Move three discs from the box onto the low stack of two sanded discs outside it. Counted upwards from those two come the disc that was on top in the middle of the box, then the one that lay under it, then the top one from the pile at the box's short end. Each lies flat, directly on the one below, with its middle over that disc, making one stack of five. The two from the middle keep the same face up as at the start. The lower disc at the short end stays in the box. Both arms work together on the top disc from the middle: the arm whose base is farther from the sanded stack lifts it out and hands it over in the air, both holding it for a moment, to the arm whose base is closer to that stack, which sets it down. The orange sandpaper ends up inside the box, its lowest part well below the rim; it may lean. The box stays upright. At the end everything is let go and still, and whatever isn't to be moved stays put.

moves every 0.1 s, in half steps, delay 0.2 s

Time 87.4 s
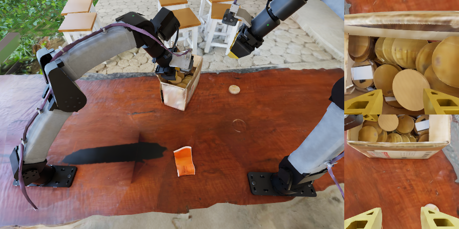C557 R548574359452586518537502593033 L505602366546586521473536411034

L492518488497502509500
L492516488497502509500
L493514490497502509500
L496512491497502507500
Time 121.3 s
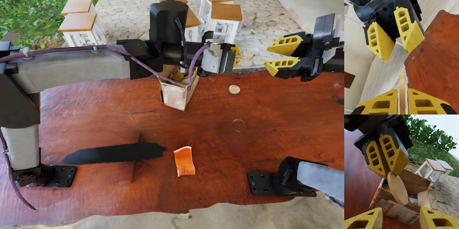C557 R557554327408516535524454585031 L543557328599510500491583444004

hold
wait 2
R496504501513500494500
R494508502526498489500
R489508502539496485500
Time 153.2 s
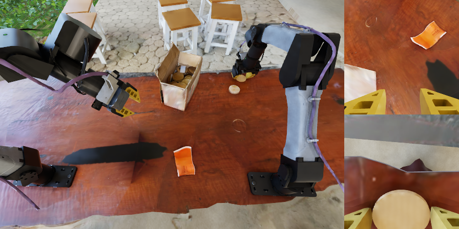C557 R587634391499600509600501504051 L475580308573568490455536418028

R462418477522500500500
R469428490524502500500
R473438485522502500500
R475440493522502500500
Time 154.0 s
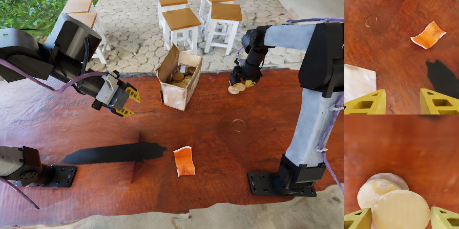C557 R578628372499600504600501505051 L475580308573568490455536418028

R486452515522500500500
R484450516522500500500
R485452513522500500500
R486452515522500500500
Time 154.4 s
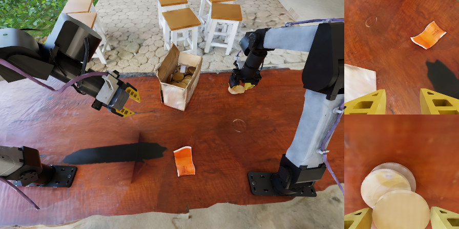C557 R576629369499600504600501504051 L475580308573568490455536418028

R489450520522500500500
R491450526522500500500
R492450527522500500500
R492450527520500498500
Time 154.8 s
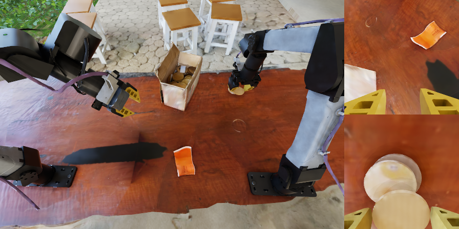C557 R575629367499600505600501504051 L475580308573568490455536418028

R494450526520500498500
R494450526520500498500
R494456523519500499500
R496468519514500500500
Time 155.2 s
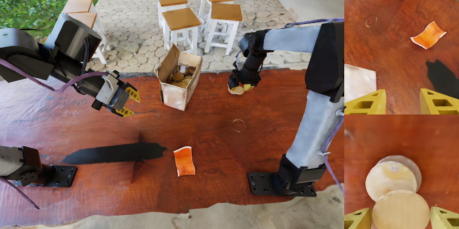C557 R575628368499600507600500504051 L475580308573568490455536418028

R499486513507500500500
R500500507
R499502506
R499502506
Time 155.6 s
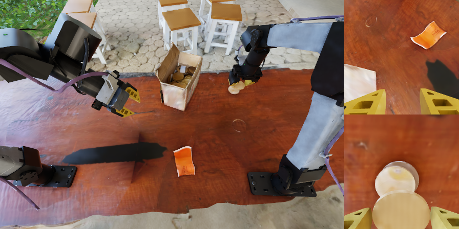C557 R575623370499599514600500505051 L475580308573568490455536418028

R499502503
R499502503
hold
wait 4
R500504500
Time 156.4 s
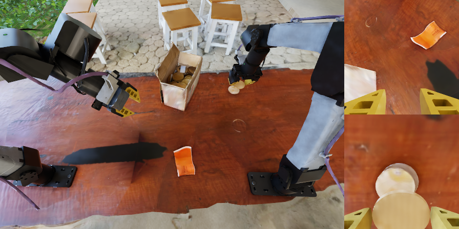C557 R575622371499599515600500505051 L475580308573568490455536418028

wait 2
R499504498
R499506498
R499504498
R497520502
R495532506
R493540507
R492544506
R493538500
R496534498
R498536494
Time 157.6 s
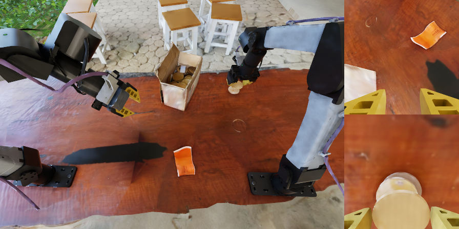C557 R574625373499599516600500505051 L475580308573568490455536418028

R499536491494502499500
R499540488493502500500
R499542488492502498500
R500540486492502498500
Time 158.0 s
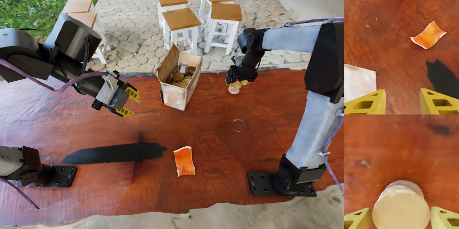C557 R573627375499598518600500505051 L475580308573568490455536418028

R501536484492502498500
R500530483493500500500
R500526483493500500500
R502526482492500498500
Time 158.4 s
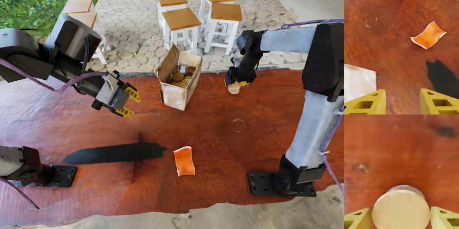C557 R573629375499598517600500505051 L475580308573568490455536418028

R502526482492500498500
R502526482492500498500
R500524483493500500500
R501516487
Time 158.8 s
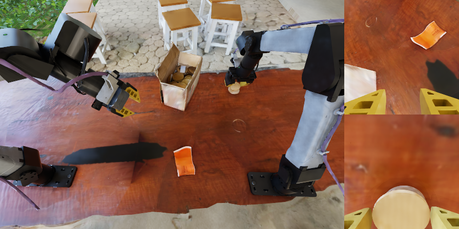C557 R573630375499599517600500505051 L475580308573568490455536418028

R499506496
hold
hold
hold
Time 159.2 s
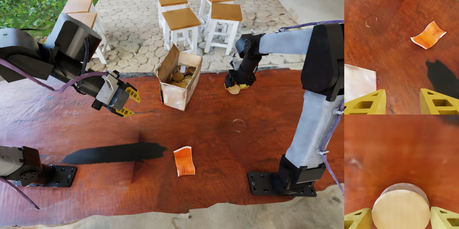C557 R573632373499599514600500505051 L475580308573568490455536418028

hold
R499502498500500500514
R499502498500500500513
R501500497500500500508
R500496500
R499494503
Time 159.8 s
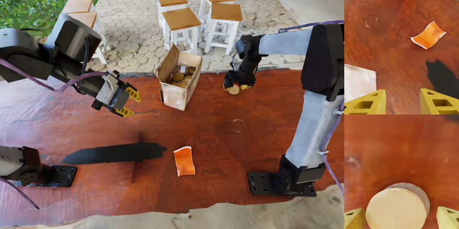C557 R573633373499599514600500505064 L475580308573568490455536418028

R499494503
R499494503
R499494503
R498474501
R499454498
R500426486
R500396476
R501404477
R501416484
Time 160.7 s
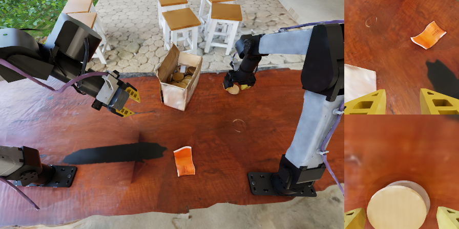C557 R573631372500599513600500505064 L475580308573568490455536418028

R502442492
R503462491
R502464492
R501464494
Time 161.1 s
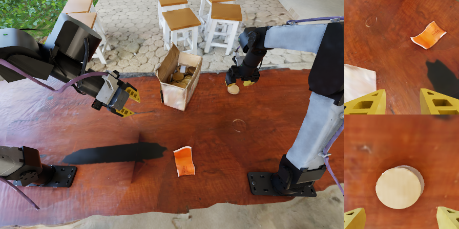C557 R573624371499599514600500505064 L475580308573568490455536418028

R501464497
R501468502
R501482502
hold
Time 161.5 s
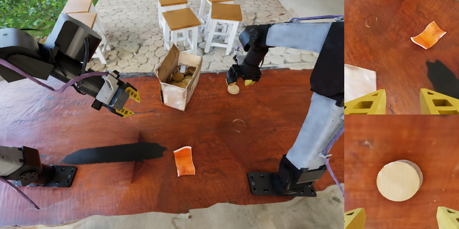C557 R573621370499599514600500505064 L475580308573568490455536418028

R501506497
R502508499
R500506500
R500506500
